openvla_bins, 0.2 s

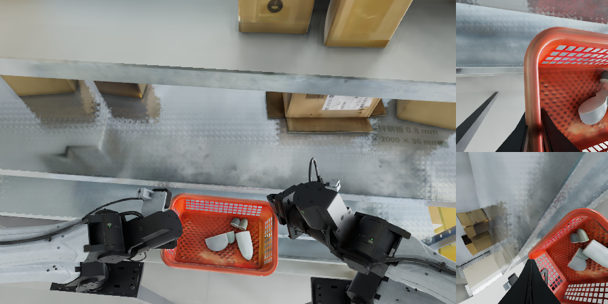R 101 102 703, -49 -22 85, 27 88 38, 0. L -142 187 786, 27 6 96, 96 -6 -27, 12. Camera 739, 0 -50 -87

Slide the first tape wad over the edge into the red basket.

149 120 124 129 132 138 0 127 120 113 128 127 128 0
